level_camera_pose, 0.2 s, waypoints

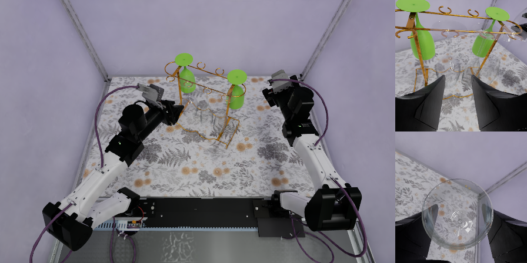R 318 640 576, -9 11 99, 84 -53 13, 69. L -82 616 472, 58 3 81, 80 -17 -57, 40. Camera 940, -1 86 50, 100 1 0
R579660394491511599584447513069 L480654368558503581580483443040

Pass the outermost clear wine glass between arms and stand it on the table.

R587660403495508600589455508058 L481660375553503585585498447040
